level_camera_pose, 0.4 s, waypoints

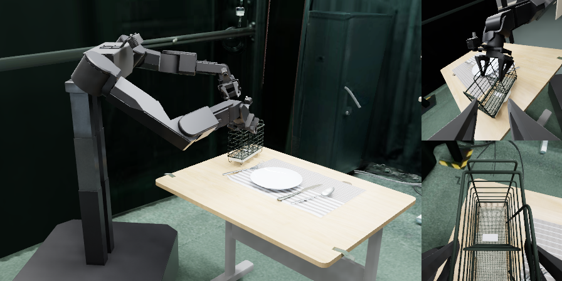R 155 669 1961, 34 76 56, 86 -1 -51, 79. L 103 568 2139, 15 21 -97, -94 32 -8, 36. Camera 802, 0 34 94, 100 0 0
R539667740534576556586499449079 L526642785515521403406532492036

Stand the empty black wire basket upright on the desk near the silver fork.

R539671741533575557586501449037 L526642785515521404406532492037
